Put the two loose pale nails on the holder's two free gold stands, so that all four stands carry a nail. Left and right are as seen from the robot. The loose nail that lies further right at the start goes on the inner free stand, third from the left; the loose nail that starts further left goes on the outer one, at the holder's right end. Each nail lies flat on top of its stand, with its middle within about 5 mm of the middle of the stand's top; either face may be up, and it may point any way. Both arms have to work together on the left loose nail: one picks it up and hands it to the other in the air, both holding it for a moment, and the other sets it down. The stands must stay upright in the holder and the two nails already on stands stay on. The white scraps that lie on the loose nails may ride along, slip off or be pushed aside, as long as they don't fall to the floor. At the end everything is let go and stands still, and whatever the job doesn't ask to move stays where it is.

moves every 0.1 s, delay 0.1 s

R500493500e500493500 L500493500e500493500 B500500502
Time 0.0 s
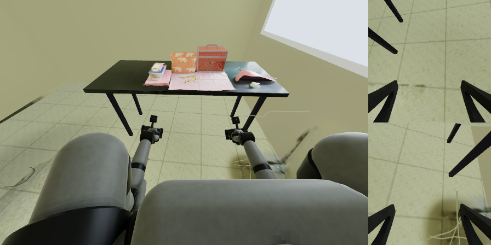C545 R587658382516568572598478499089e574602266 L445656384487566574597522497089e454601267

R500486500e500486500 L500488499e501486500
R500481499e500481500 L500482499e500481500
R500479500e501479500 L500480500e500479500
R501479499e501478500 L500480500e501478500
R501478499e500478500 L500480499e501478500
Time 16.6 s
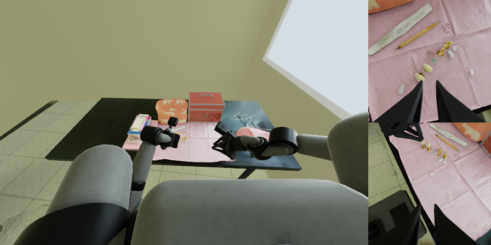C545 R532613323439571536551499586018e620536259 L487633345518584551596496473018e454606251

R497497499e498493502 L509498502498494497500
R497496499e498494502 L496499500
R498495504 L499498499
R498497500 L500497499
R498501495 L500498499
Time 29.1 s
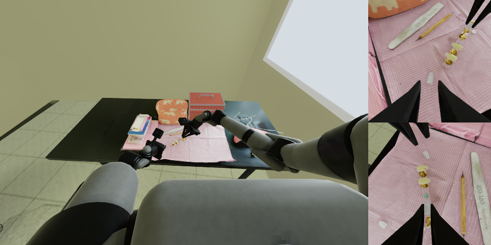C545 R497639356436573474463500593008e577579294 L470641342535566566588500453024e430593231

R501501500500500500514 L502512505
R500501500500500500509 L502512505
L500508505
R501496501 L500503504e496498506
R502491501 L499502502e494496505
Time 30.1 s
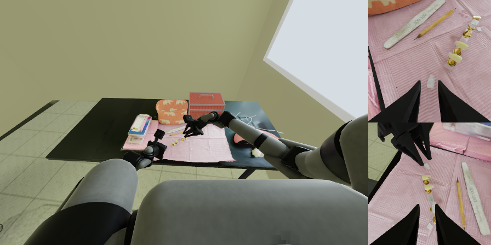C545 R500630351420558488482495598021e588582284 L471645344535566566588500453024e428593234

R506514465493520517500 Le493495504
R495510478496511510500 Le492495505
R489508490499503503500
R491501501
R495499502
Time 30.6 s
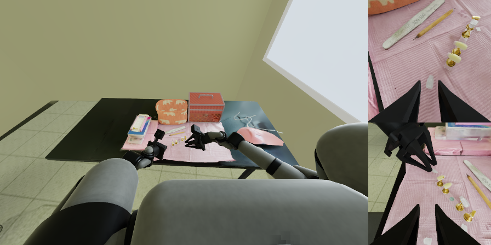C545 R500635342411545500500500600021e594589269 L471645344535566566588500453024e427591235

hold
hold
hold
hold
hold
L501505501
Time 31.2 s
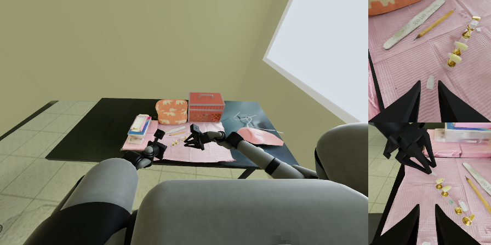C545 R499635341411545500500500600021e593589269 L471645344535566566588500453024e427591235

L502510502
L501509501
L500505501
L499505500
L499505499e497499502
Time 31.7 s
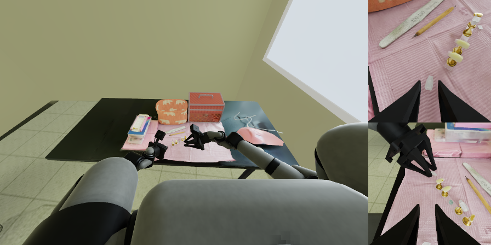C545 R499635341411545500500500600021e593589269 L471647345536566566588500453024e427591236

L499505499e497498502
L499505498
L499504498
L499504498
L499503499
L499503499
L499503499
L499503500
L499502500
L499503499
L499503499
L499503499
L499503499
L499502499
L499502500500500501483
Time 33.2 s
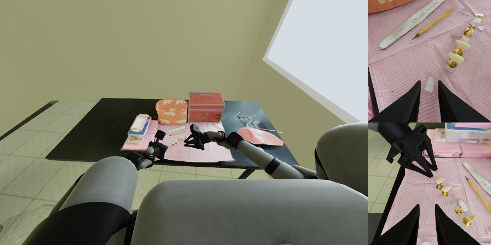C545 R499635341411545500500500600021e593589269 L472647345536566566588500453024e427591236

L499502500500500501483
L499502499500500500492
L500502499
L500502499
L500502499
L500502499
L500502499
L500502499
L500502499
L500502499
L500502499
L500502499
L500502499
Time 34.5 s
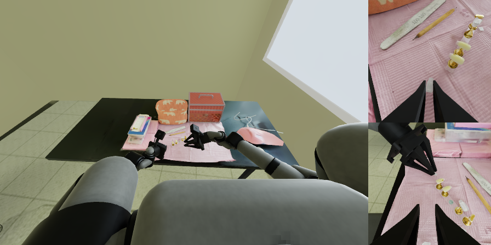C545 R499635341411545500500500600021e593589269 L471647345535565567588500453010e426590237

L500502499
L500502499
L500502499
L500502499
L500502499
L500491497499502500500
L500481494499504500500
L508473494501516500500
L519467497502528499500
L521474500503533500500e470462529
L523478505504534500500e478467534
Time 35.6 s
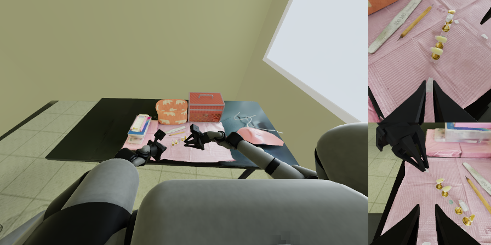C545 R499635341411545500500500600021e593589269 L476640340554567551570498428009e418582240

L524485506503533500500
L523488508503532501500
L529485510504529499500
L532485511504525499500
L528486510504514498500
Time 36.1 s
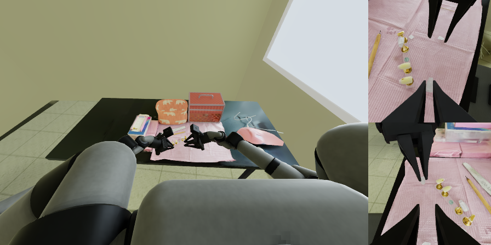C545 R499635341411545500500500600021e593589269 L485639339570568519528498404009e415575252

L523485509504505498500
L514489506503501499500
L508492504
L507490506503501499500
L506490505503501499500
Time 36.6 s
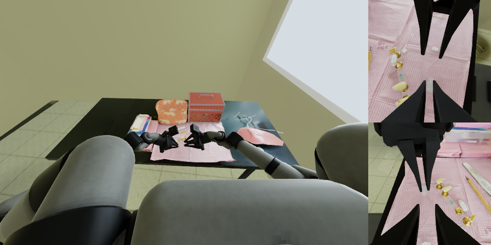C545 R499635341411545500500500600021e593589269 L490638340572568514521497402009e418577256

L506490505503501499500
L506491505503502499500
L504494504
L503497501
hold
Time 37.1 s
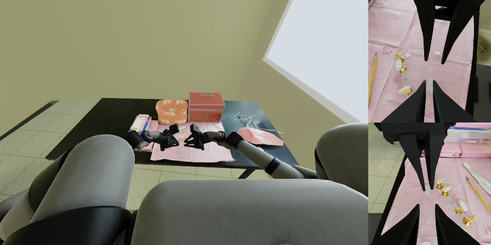C545 R499635341411545500500500600021e593589269 L491636341572567515520500402009e418577256

hold
hold
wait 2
R495503500
R490505500
R487505500
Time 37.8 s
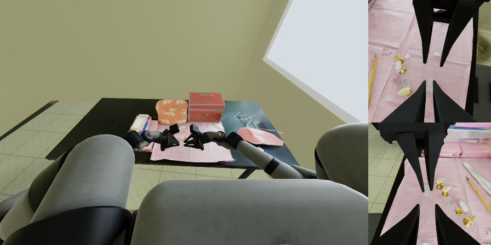C545 R498636341411545500500500600021e592590269 L492636341573567515520500402009e418577256

R488504501
R492503501
R494503501
R497502501
R498501500
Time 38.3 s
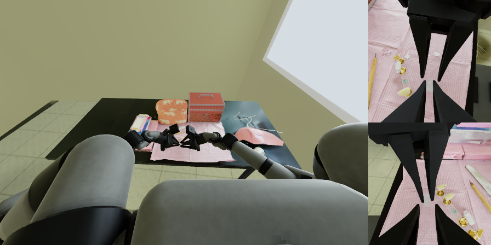C545 R494637341411545500500500600021e589591270 L492636341573567515520500402009e418577256

R500501500
hold
R500500500500500500486
R500500500500500500486
R500501500500500500495
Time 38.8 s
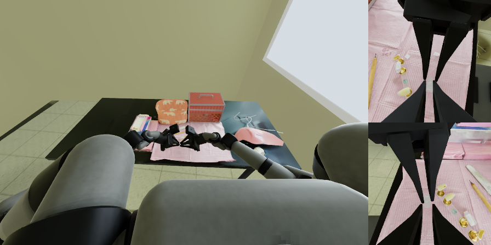C545 R494637341411545500500500600011e589591270 L492636341573567515520500402009e418577256

hold
hold
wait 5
L500501501500499500510
L500501500500499500510
L500501500500500500508
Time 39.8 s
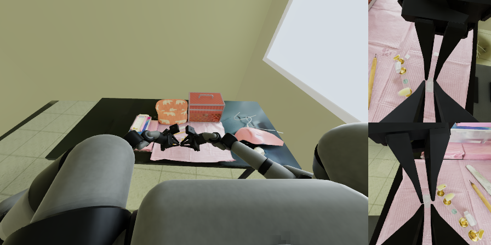C545 R494637341411545500500500600008e589591270 L492635341573567515519500402017e418577256

L499502500
L499503500
L499502500
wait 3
L495500500
L491499499
R509498506500503500500 L483495498
R519494511500506500500 L477494496
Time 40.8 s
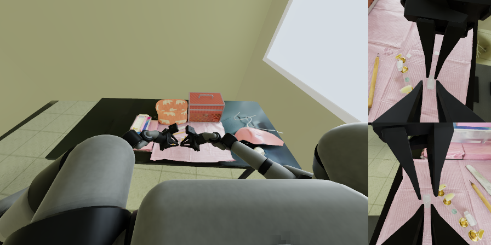C545 R494637342411545500500500600008e590592270 L490634341573567515520500402018e416575256

R526493521500518500500 L475492494
R528496527500529500500 L475491491
R520503524499528500500 L481493491
R516508523498524500500 L486496492
R507510517499513501500 L494499495
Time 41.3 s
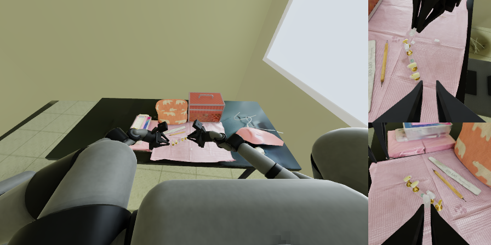C545 R505635354418546533537499593008e592593264 L479630339573567515520500402018e411566253

R496510508500504502500 L499500497e497492502
R496509502 Le498495503
R499504500
R499501499 L499499502
hold
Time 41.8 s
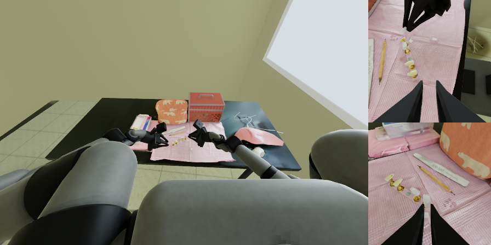C545 R506638358420545540545500589008e589595263 L478629338573567514519500402018e409563253

hold
R498501499
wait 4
R498505501
R495508502
R495509502
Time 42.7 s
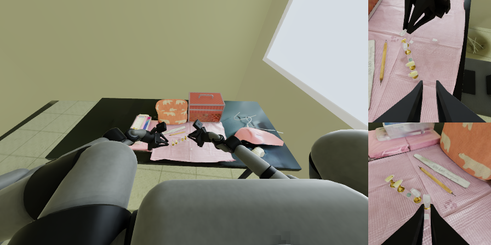C545 R505638358420545540544500590008e588596263 L478629338573567515519500402018e409563253

R495506501
R498504501
R499502500
hold
hold
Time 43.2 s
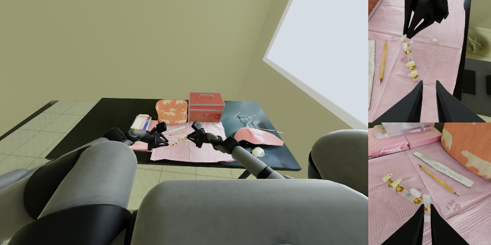C545 R504640358420545539544500590008e587597264 L478629338573567515519500402018e409563253

hold
hold
hold
hold
R500501501
R500500502
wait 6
R500501500500500500514
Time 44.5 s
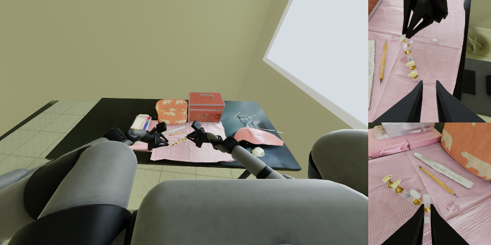C545 R504640358420545539544500590008e586597264 L478629338573567515519500402018e409563253

R500501500500500500514
R500501500500500500509
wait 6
R502497500
R505493499
R510485496
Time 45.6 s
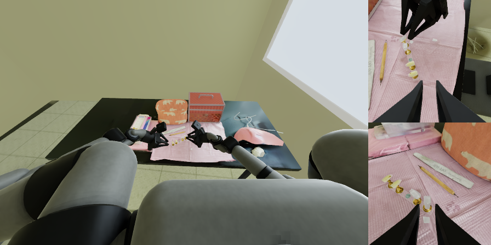C545 R503640358420545539544500590021e587596264 L478629338573567515519500402018e409563253

R516481494
R522482491
R524486487
R520493488
R516496491
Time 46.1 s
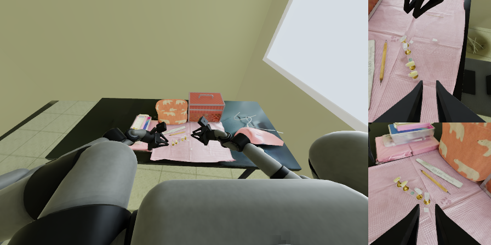C545 R512630355419544540544500590021e595592260 L478629338573567515519500402018e409563253

R508499494
R504501497
R501502498
hold
hold
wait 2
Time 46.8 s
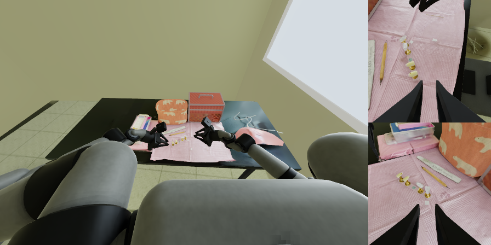C545 R514629353420545539544500590021e598591258 L478629338573567515519500402018e409563253

hold
hold
hold
hold
hold
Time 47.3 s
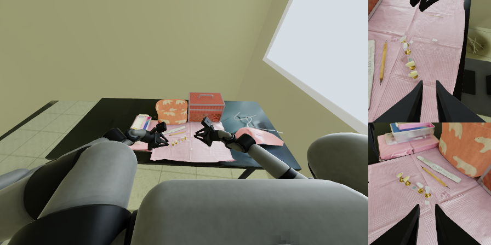C545 R515629353420545539544500590021e598591258 L478629338573567515519500402018e409563253

hold
hold
hold
hold
hold
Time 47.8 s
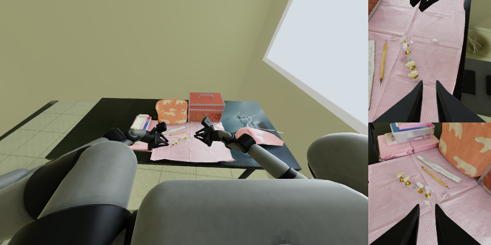C545 R515629353420545539544500590021e598591258 L478629338573567515519500402018e409563253

hold
hold
hold
hold
hold
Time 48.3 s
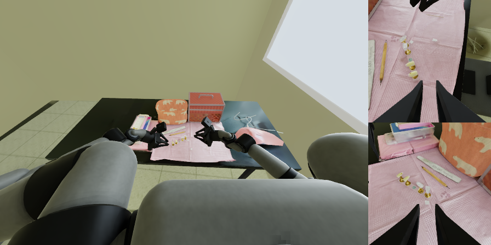C545 R515629353420545539544500590021e598591258 L478629338573567515519500402018e409563253

done
